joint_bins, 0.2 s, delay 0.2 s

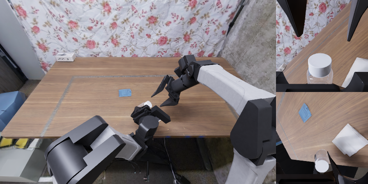R joints 9 113 100 -56 -35 44, 393 -63 163, 20 61 -77, -40 -66 -63, 61. L joints -47 112 44 56 -43 36, 397 23 79, 99 -6 -15, -15 -71 -69, 42. Camera 11 43 627, 69 -3 -73, -3 -100 1

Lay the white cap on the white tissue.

133 130 122 139 131 134 211 128 128 128 128 128 128 0
